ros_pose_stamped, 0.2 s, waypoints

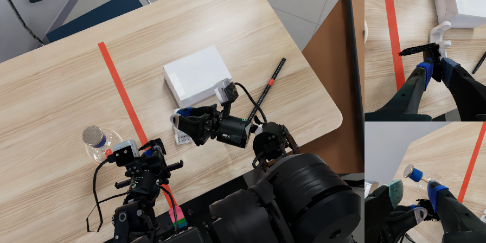R 244 -85 221, 69 69 -21, 37 -59 -72, 28. L 215 -15 136, 65 -44 -61, -17 -88 45, 9. Camera 43 -4 872, 27 -13 -95, -43 -90 0
right_pose: {position: {x: 0.2441, y: -0.0852, z: 0.2206}, orientation: {x: -0.778, y: 0.016, z: -0.433, w: 0.455}}
right_gripper: {position: 0.0280}
left_pose: {position: {x: 0.2153, y: -0.0155, z: 0.1359}, orientation: {x: 0.898, y: 0.004, z: 0.363, w: 0.247}}
left_gripper: {position: 0.0094}

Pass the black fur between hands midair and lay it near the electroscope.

right_pose: {position: {x: 0.2236, y: -0.1049, z: 0.2298}, orientation: {x: -0.780, y: 0.012, z: -0.432, w: 0.453}}
right_gripper: {position: 0.0276}
left_pose: {position: {x: 0.1992, y: -0.0119, z: 0.1284}, orientation: {x: 0.937, y: 0.072, z: 0.237, w: 0.245}}
left_gripper: {position: 0.0000}
